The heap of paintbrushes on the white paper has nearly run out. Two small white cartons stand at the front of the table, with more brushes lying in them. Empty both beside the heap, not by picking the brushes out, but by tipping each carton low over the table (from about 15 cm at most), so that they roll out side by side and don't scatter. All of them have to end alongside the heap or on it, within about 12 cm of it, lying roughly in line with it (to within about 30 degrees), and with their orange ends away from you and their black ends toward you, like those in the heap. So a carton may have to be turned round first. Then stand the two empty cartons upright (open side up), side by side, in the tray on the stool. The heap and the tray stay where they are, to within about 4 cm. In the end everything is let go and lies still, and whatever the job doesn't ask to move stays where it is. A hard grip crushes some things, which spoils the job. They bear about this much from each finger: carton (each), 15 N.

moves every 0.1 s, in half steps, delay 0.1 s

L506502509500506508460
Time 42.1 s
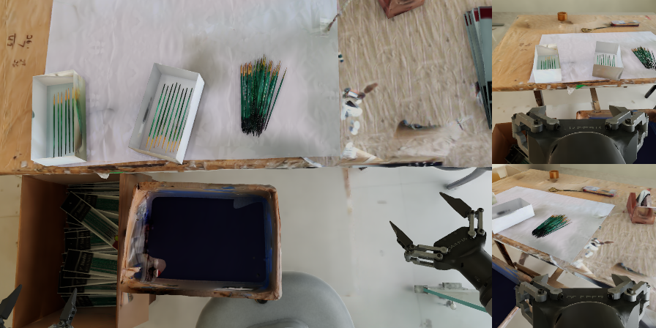C579 R559675269460560570587502549102e588634126 L397673233504556583600499496102e427627087

L513504519501514518460
L527504538501528535460e425478508
L537504552501538549460e397476519
L550506559501546557470
L553504563503548558483
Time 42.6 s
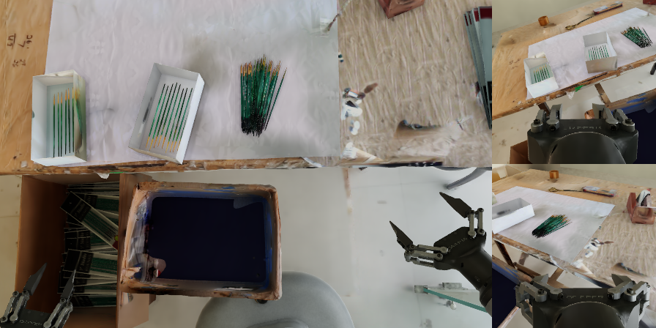C579 R559675269460560570587502549102e588634126 L401675241505557582592529475044e411624091

L553502565503550560495
L551500565503550560500
L551500565503550560500
L549502562505548560500
L545504562505548560500
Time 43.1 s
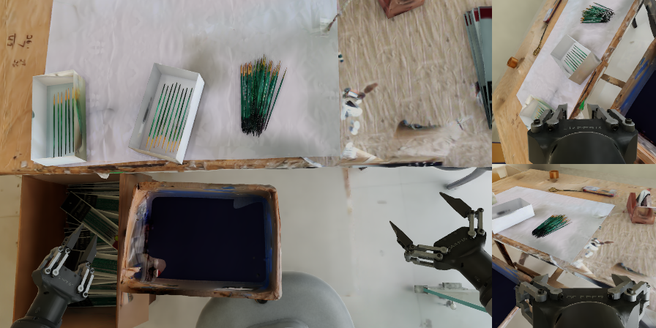C579 R559675269460560570587502549102e588634126 L413675258509558581545570445033e380618112

L545506562503550560500
L543506563505550560500
L541510561505548560500e482540594
L543514561505550558500e508574575
L544512566505550556500
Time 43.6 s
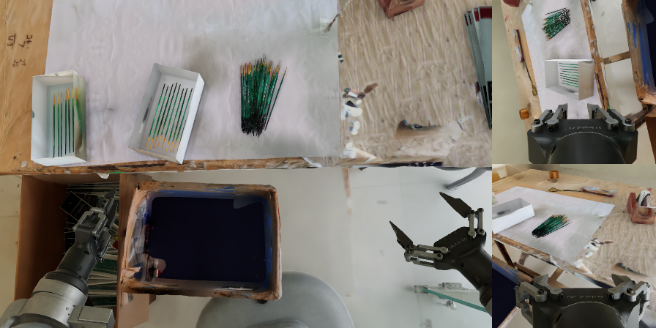C579 R559675269460560570587502549102e588634126 L424676274512560579475579444033e363616142

L538516566505548558500
L540518565507548558500
L540524565507548556500
L541532563507550556500
L538536564507550558500
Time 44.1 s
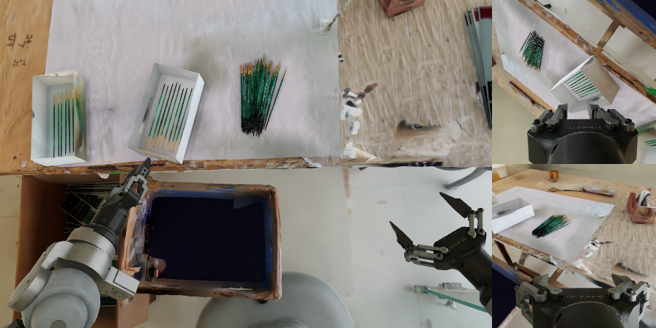C579 R559675269460560570587502549102e588634126 L436680290515562577419552474033e368631161

L538540564507550558500
L539542563508548554500
L534544557507544550500
L523536541505532536500
L513524529503522525500
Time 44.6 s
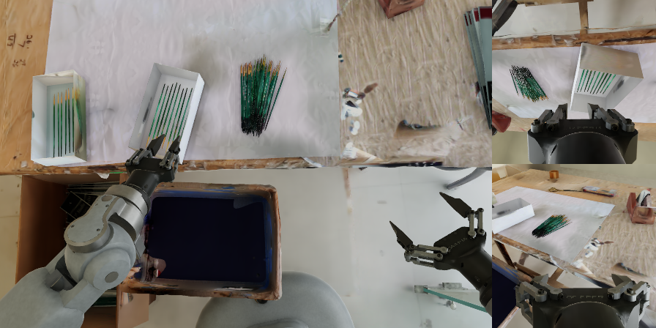C579 R559675269460560570587502549102e588634126 L446688305518564575402508516033e372635179

L503514515502510513500
L503504507
hold
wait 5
L501508506
L504516513
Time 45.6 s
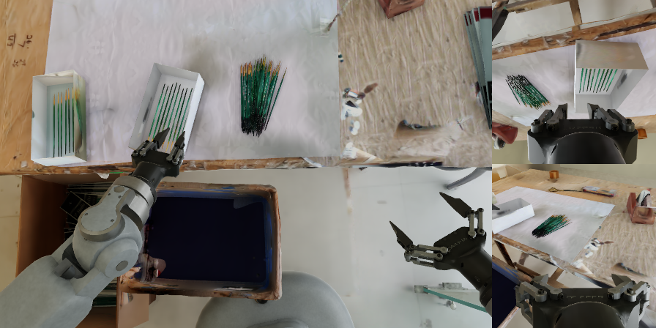C579 R559675269460560570587502549102e588634126 L447691308518564575403500523033e374636184

L505530525
L507540536498500502500
L506546544e521508541
L503546545e523506541
L499536535
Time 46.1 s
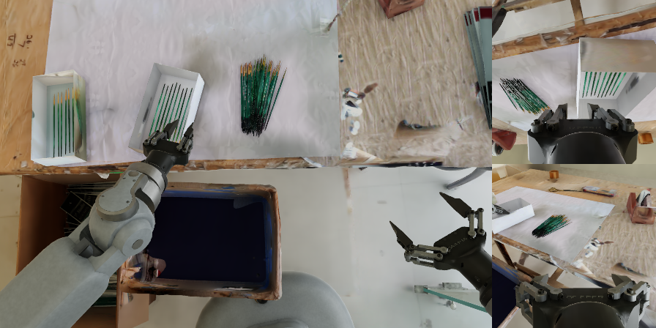C579 R559675269460560570587502549102e588634126 L450700317518565574403500523033e378638190

L497526524
L497510514
L497502506
hold
hold
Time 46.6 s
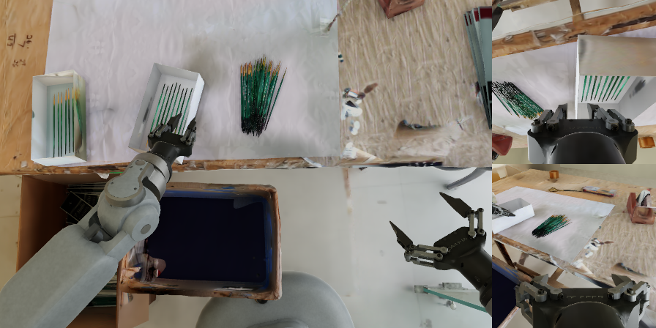C579 R559675269460560570587502549102e588634126 L450703320517565574403500523033e381639193

L500500500500502500473
L500500500500502500473
L496500501500500500482
hold
L499500496498510502500
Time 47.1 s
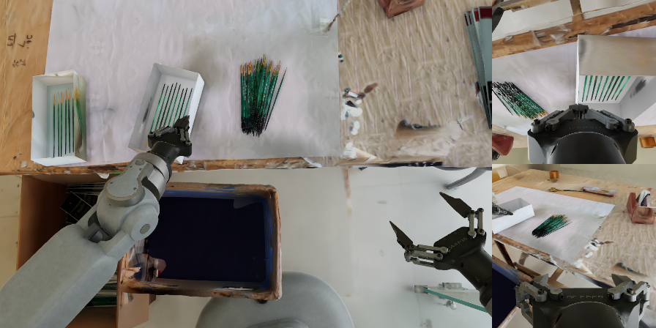C579 R559675269460560570587502549102e588634126 L450703320518565574403500524002e380638193

L498498489496522501500
L489500482491544504500
L484502477486560508500
L468502477483568515500e463406544
L467504479480572519500e484410564
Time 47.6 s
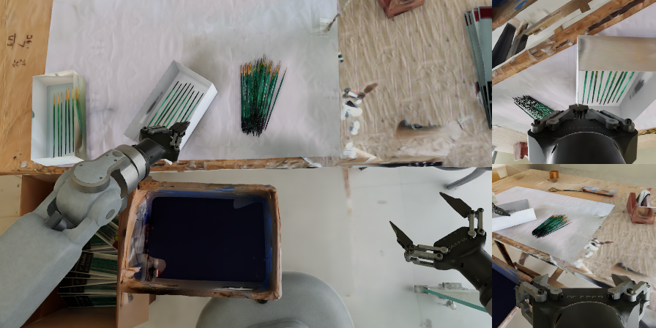C579 R559675269460560570587502549102e588634126 L450703315541571558418500558002e373627196

L460504484482570521500
L457504490485570524500
L454506493489570526500
L453506499491570527500
L450506505495570527500
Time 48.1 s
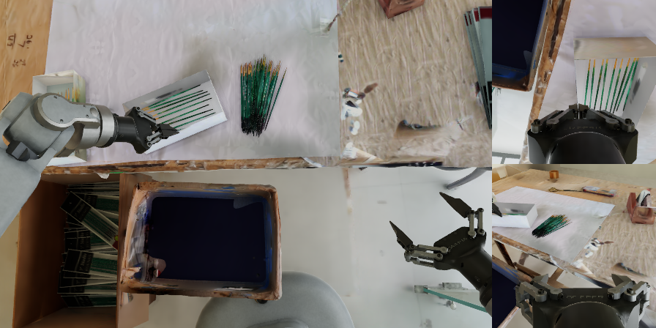C579 R559675269460560570587502549102e588634126 L443703310549586511480499598003e380608218

L447506508497570528500
L449506511501568527500e582458579
L452504515504564523500e584462569
L457504512503546517500
L468504510502530513500
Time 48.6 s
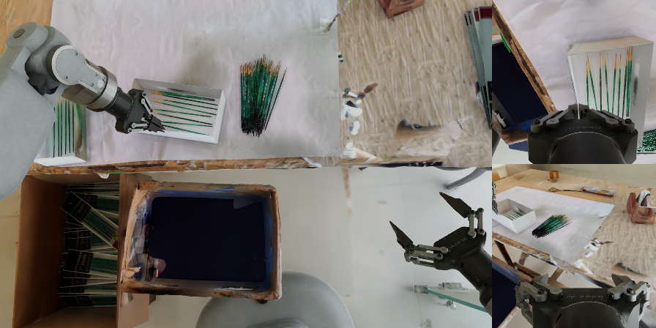C579 R559675269460560570587502549102e588634126 L436703312533594489535499594004e396600235

L481504504501514506500
L490504500e509490508
L494502497e504490503
L494504497
L498502498
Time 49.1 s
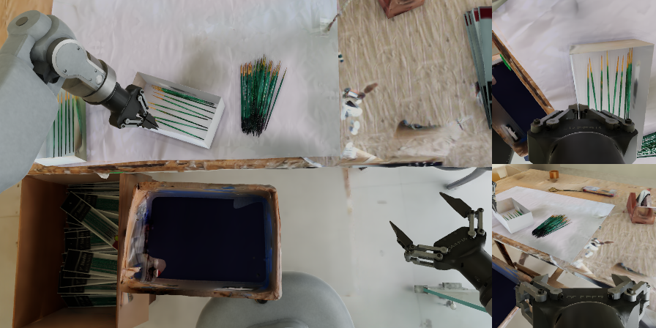C579 R559675269460560570587502549102e588634126 L433703313528595487544499590003e401598238

hold
hold
hold
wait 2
R481502504503494494460 L498502498500500500529
R462502507506486489460 L498502498500500500529
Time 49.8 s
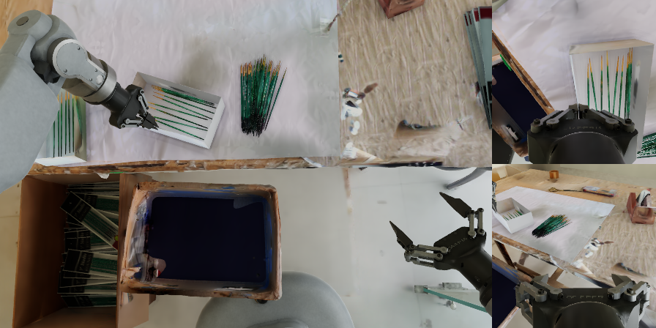C579 R559676269460560570587501549098e590634128 L433703313528595487544499590007e401598239

R418500515514470478460e561490534 L502488500500500500522
R390504522521460467460e582494561 L504476501500498500506e501466506
R359504522523450464470 L498462502502492500500e484448497
R349500524526446462482 L484458501503488505500
R349498524528444461494 L482460497507476505500
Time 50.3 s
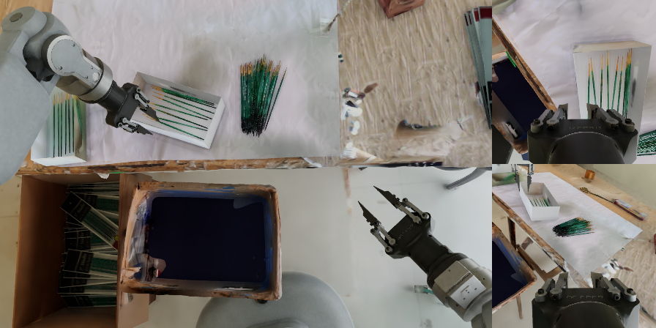C579 R536678274456561566565471570034e604634142 L431699312527595488540500592031e398592237

R351498524530444461500 L480464496509466506500
R356500527532442461500 L474478487511458504500
R362500528532442461500 L474490487513452505500e434456442
R372502528534444462500e474544666 L473494483514450503500e436466439
R378500529536444462500e450548643 L475492483516450503500
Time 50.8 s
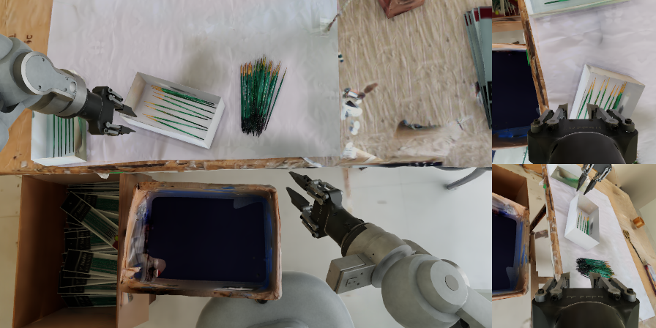C579 R501678280447561559510435576032e615642185 L422693312523597508502491600031e382582226

R384502529535444464500 L470492484516450499500
R394498532537444466500 L476488485517450495500
R406502533539444467500 L476486489518450491500
R414504532541444467500e448506590 L476490487518450491500
R426508533541446467500e455500577 L474492489520450490500
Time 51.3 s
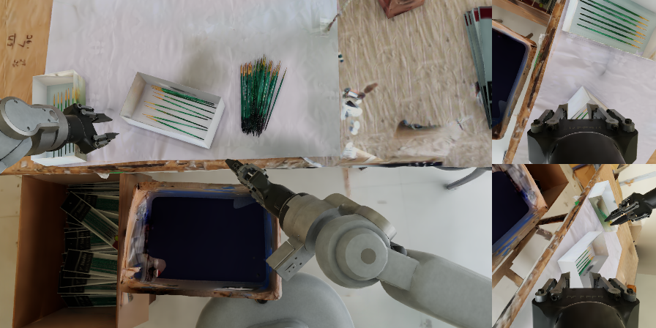C579 R475678287438560550455420540032e603648216 L411692310514594532455477586031e368582208

R435510532541448469500 L476490489521452486500
R445512534543446470500 L472494488521452484500
R451514533544446472500 L469494490523452484500e477524439
R463520534546448474500 L470496488524454480500e480520443
R470524531546448474500 L469500490525456478500
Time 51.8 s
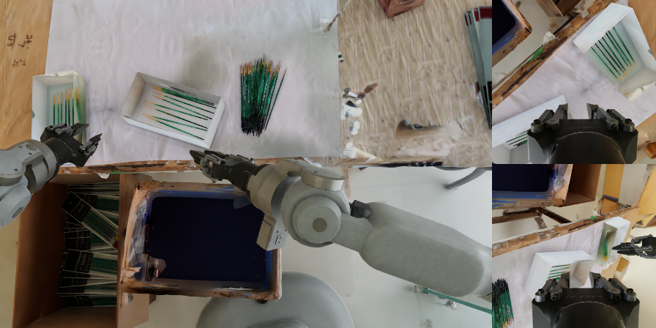C579 R460680294431559542429432480032e595644233 L402690308505584555419472551031e360591191

R477528532546448474500 L465506489525456476500
R483530533547448477500 L467502492525456476500
R490536533549448477500 L463508491525458474500
R496540534549448477500 L465508493528460473500
R500540533545452480500 L465512491525466476500
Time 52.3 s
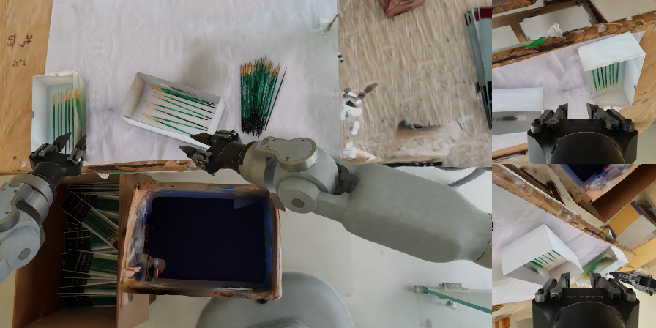C579 R453686301424557532444468424032e593636244 L392692306497568573402485510031e357597180

R504540533544456482500 L471510492521472478500
R505532525533468488500 L480504496515480485500
R503522517520480492500 L480502498510486492500
R500510508509490496500 L489498502505494495500
R500502502 L493496505
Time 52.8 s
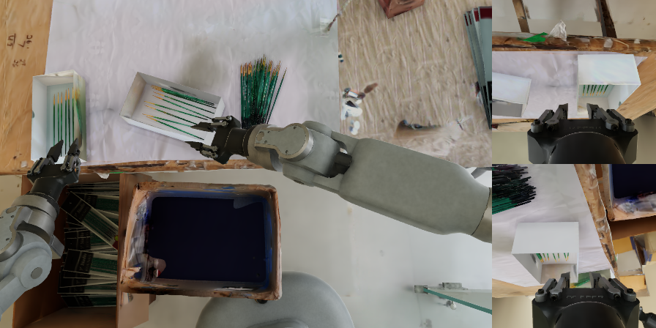C579 R454693306422557526467499405032e592629251 L387695304492559580400499490031e357600177

L495492505
L497494504
L497494504
L497494504
L497494504
L500496502
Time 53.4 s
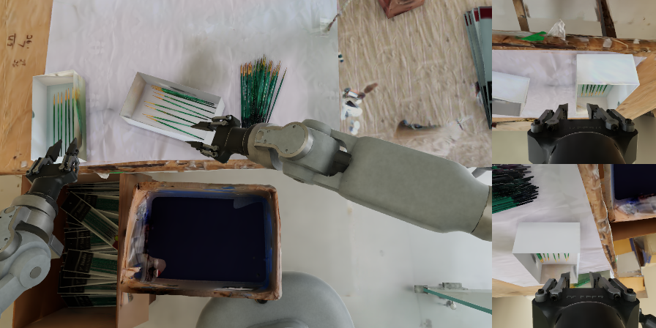C579 R454694307422557526468499405032e591628252 L386695305491559581401500490031e357600177

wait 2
R491508502
R483514505
R465530512
R454542518500502500500
R448548518
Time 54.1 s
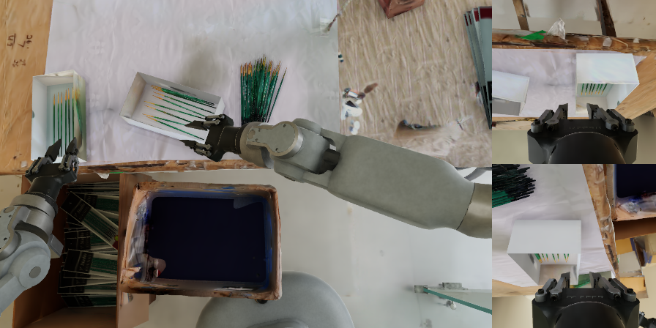C579 R448697308422557526468500405032e587630253 L386695305491558581401500490031e357600177

R448550518
R462538517
R475528512
R492516509
R498508502
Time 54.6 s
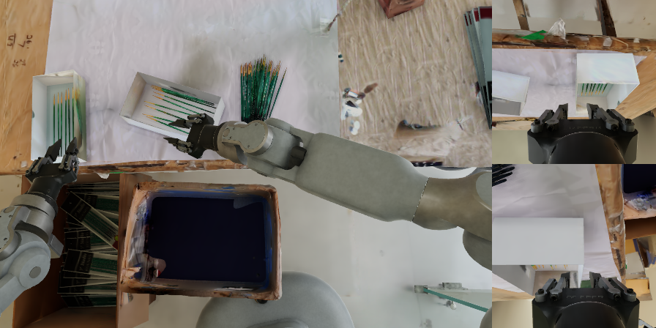C579 R438705312422557526468500405032e575635255 L386694305492558581401500490031e357600177

hold
hold
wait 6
R500500500500502500474
R500500500500502500474
R498500498500500500482
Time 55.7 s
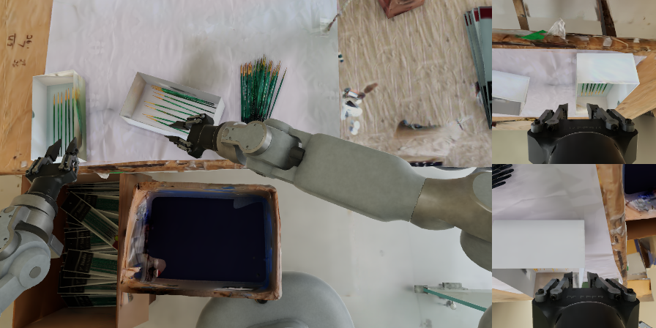C579 R439706312422557527467500406015e574635255 L386694305491558581401500490031e357600177

hold
R500484500
R500470500
R499458504
R499458506
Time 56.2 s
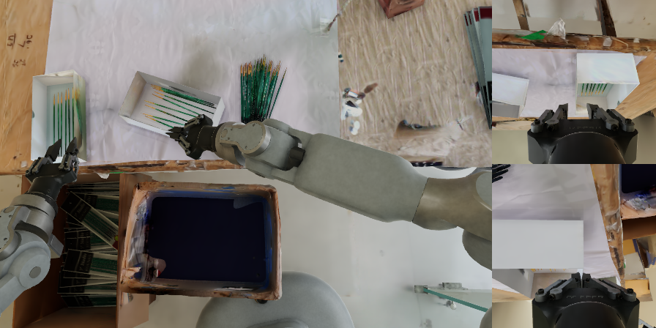C579 R438703311422557526467499405002e575634256 L386694305491558581401500490031e357600177

R499474504
R501488504
R504498503
R502498502
hold
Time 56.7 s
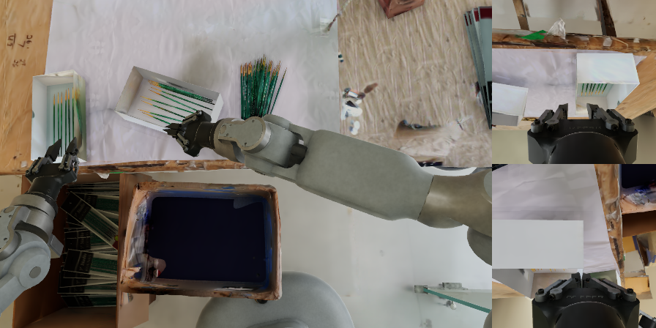C579 R438699311422557527467500405002e576634256 L386694305491558581401500490031e357600177

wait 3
R507492505500510500500
R515488509500522500500
R523482508495540503500
R531478510493554505500
R534468513482556517500
R532460512472552527500
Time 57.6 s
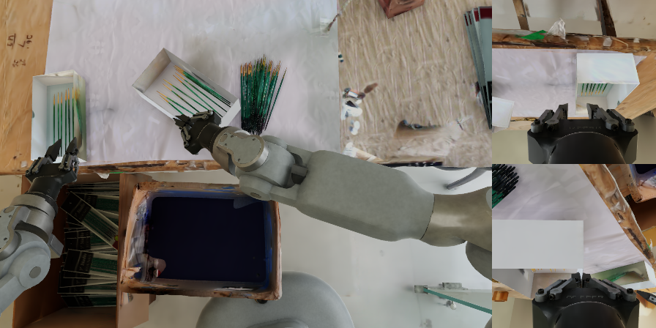C579 R445695317434557549438495422002e578640250 L386694305491558581401500490031e357600177

R540454524468550539500
R539448528467548547500
R551456530468548551500
R557458531473548554500
R564470527477548555500
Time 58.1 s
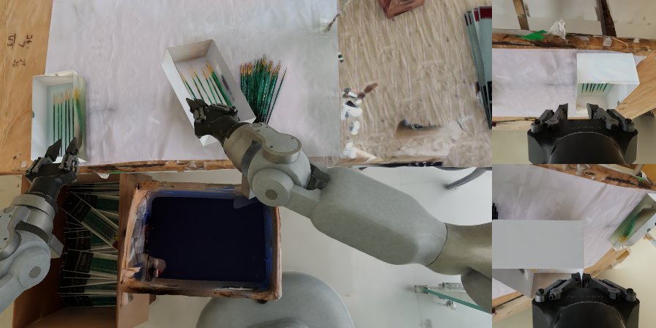C579 R455683323439549562422450462002e581650237 L386694305491558581401500490031e357600177

R566476525481546557500
R569482522487546559500e506548405
R575488521491546559500e495550399
R575502510494538564500
R584510510498532565500
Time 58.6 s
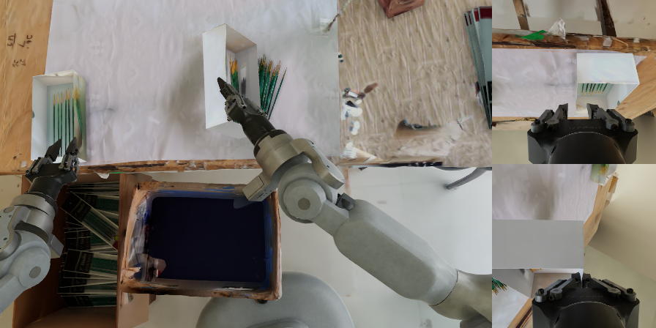C579 R472675330447526581453412497002e584660216 L386694305491558581401500490031e357600177

R589526505498522563500
R586530500500512563500
R580528499502506562500
R574524496503504560500
R566522494504502556500 L499506506
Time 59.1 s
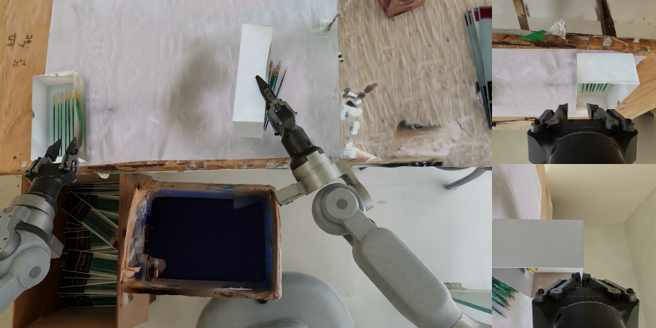C579 R491676331451494587511401499002e583666197 L386694305491558581401500490031e357601177

R562522496502502551500 L498510512502498500500
R551524498502502543500 L497520524
R544524496503502539500 L496530530
R537524497501502535500 L494538542
R535522499502502533500 L491542549
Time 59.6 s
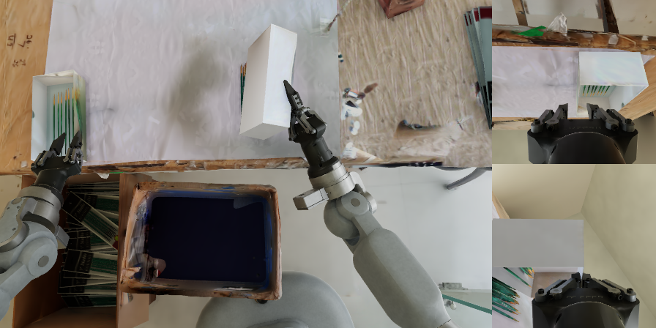C579 R504679329459470586551414495002e577668192 L386698310491557581401500489031e359603182

R533518500502502531500 L489538545
R529520499503502529500 L484532540
R520514500500500520500 L488524528
R512512500499500514500e501498516 L492516519
R508504500500500508500e508498514 L495510507
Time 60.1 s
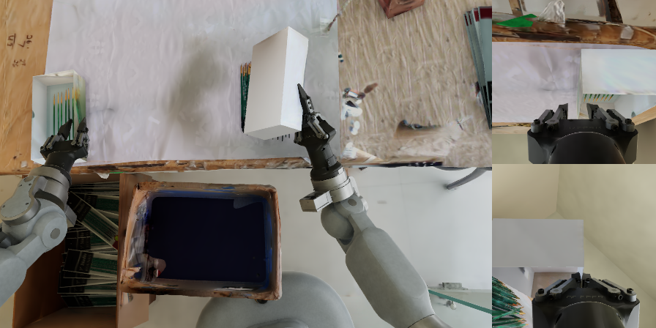C579 R510681329468460586570429493002e572670193 L385705320491557581401500489031e363608190

R498506498 L498506502e502512498
R500504498 L500504500
L500504500
L498504498
L500504498
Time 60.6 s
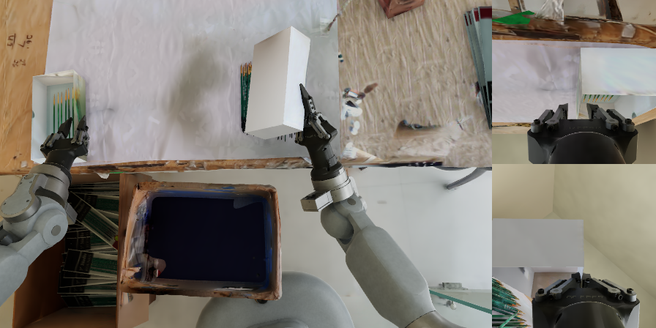C579 R511682329469459586572431493002e573669195 L385706321491557581401500488031e363610191

L500504498
L500504498
hold
hold
hold
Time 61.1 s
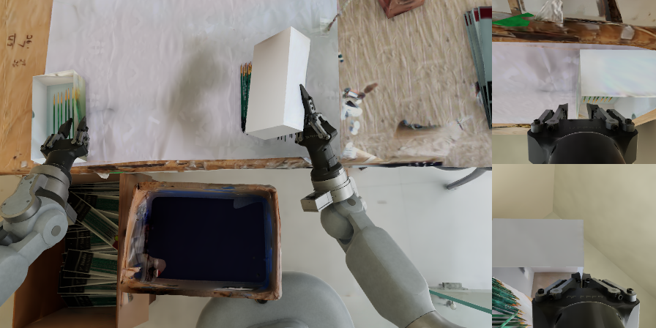C579 R511682329469459586572431493002e573669195 L385706320491558581401500488031e363610190

hold
R484496501498500489500 L500500500500498500474
R469492500498500479500 L500500500500498500474
R438478494497500461500 L502500500502500500482
R414474492495500444500
R399462485496498436500 L500486500
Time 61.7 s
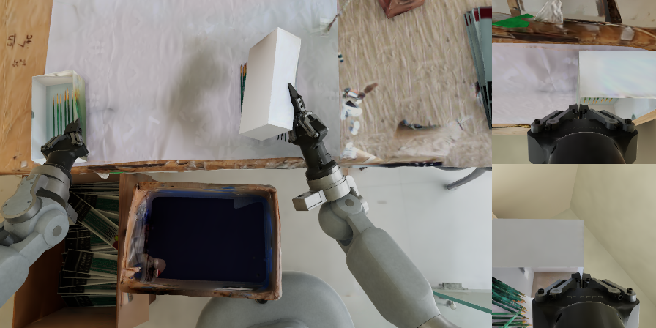C579 R503682329462470587554416495002e576669194 L385706320490557581401500488002e363610190

R394458480497498432500 L500470500
R397464472496492434500 L500460502
R401464467498486436500 L501458504
R417472464504474438500 L502474502
R422476459505464442500 L500486502
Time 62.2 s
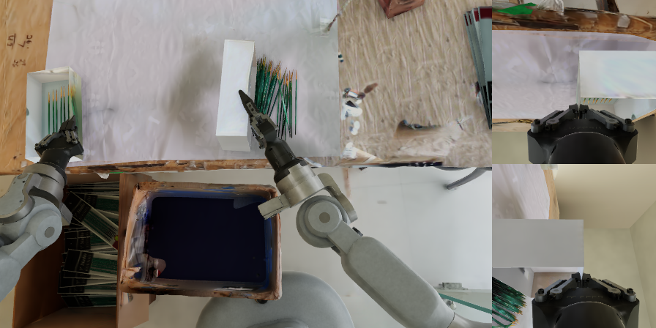C579 R478678323446503584495400501002e585664200 L385700320490557581401500488002e362607189

R437488455509458445500
R439490447510452447500
R451502440515452446500
R456500434520452449500
R460510423526452452500
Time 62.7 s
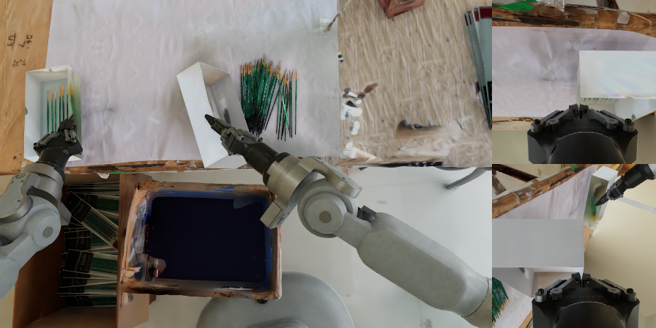C579 R463679310426530560450415482002e595654218 L385700320490557581401500488002e362607188

R467514418530452453500
R473522407531452455500
R478520402535450458500
R486528393538450462500
R491528390541450465500
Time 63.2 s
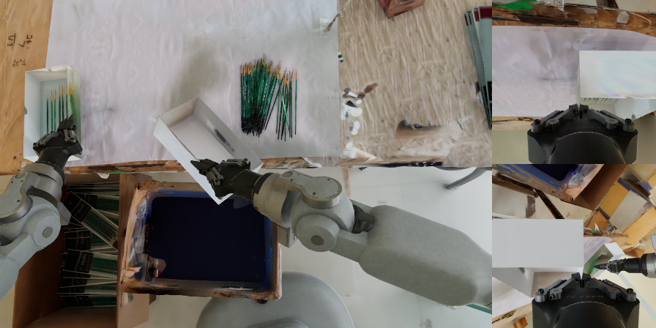C579 R457685287421549537440451437002e600644228 L385699320490557581401500488002e361607188

R498536382543450470500
R502534376541448475500
R511550382534450482500
R515558393529452487500
R520586428520458494500
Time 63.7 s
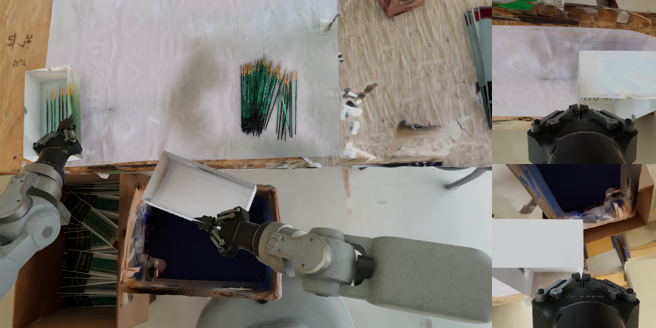C579 R457695259420557521469492405002e604638231 L385699320490557582401500488002e361607188

R518608459511464496500
R521634496505476495500
R515640509500482498500
R511636516500490498500
R509632518
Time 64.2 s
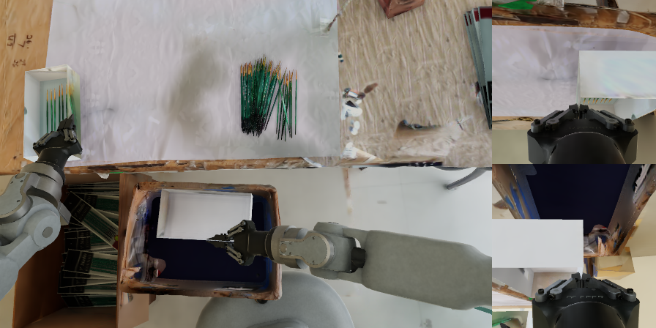C579 R461723252418557504495500400002e602639232 L385699320490557582401500488002e361607188

R502596509
R503566505
R502530502e484504509
R498510500e492498511
R496498501
